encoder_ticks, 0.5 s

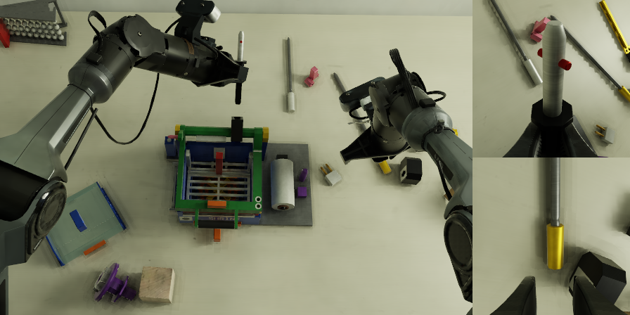R joints 11 110 -74 -17 58 -2, 374 -291 78, 8 -25 -97, 35 -90 26, 24. L joints -24 126 -107 -48 50 28, 468 -20 173, 26 -69 -67, -51 -69 52, 14. Camera 3 2 849, 42 -3 -91, 0 -100 4
2177,3303,1203,1854,2705,2021,24,1778,3483,836,1502,2618,2364,14

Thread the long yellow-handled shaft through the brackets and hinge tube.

2172,3311,1200,1854,2708,2021,25,1778,3483,836,1502,2617,2364,0
